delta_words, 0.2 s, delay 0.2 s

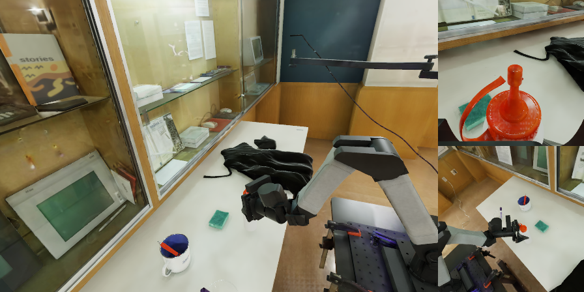R 75 600 620, -49 34 80, 85 -3 53, 49. Camera 707, -3 46 89, 100 7 0

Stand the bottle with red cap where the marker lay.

R left 32 up 17 near 39 tipaway 1 cw 3 tipleft 3 close 11
